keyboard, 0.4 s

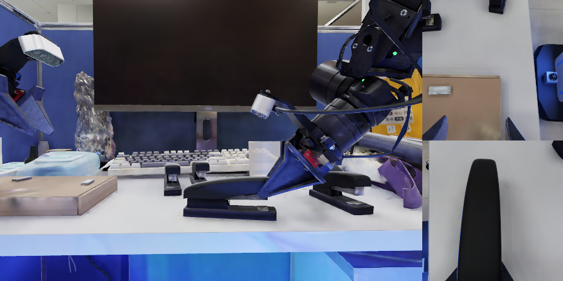R 74 79 369, -73 68 10, 14 1 99, 27. L -246 -1 394, 70 71 1, 3 -2 -100, 46. Camera 117, 0 4 100, 100 0 0

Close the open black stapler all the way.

R> x6
